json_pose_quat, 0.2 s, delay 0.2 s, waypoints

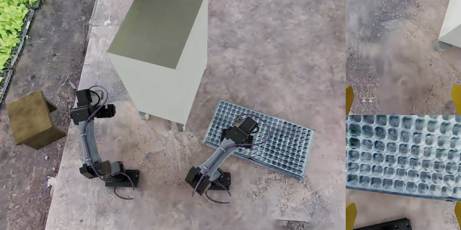R 167 -365 202, 30 -6 -95, -22 -98 0, 93. L 273 300 314, 47 2 -88, 3 -100 0, 93. Camera -247 -204 1463, 39 12 -91, 5 -99 -11
{"right": {"position": [0.167, -0.365, 0.202], "rotation": [0.015, 0.982, -0.109, 0.154], "gripper": 0.093}, "left": {"position": [0.273, 0.300, 0.314], "rotation": [0.005, -0.970, -0.015, -0.243], "gripper": 0.093}}

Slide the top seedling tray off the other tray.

{"right": {"position": [0.132, -0.384, 0.167], "rotation": [0.012, 0.981, -0.119, 0.150]}}
